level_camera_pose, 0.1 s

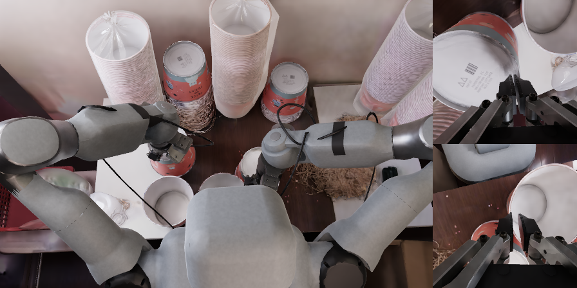R 86 1149 274, -22 96 -16, -96 -18 20, 12. L -199 1133 412, -19 98 9, -46 -1 -89, 3. Camera 1333, -1 93 37, 100 1 0
R522787318478596484404482520012 L450783353481598509454499411003

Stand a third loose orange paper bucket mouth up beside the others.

R528786322470594483406475525022 L453780354491599505456501410000
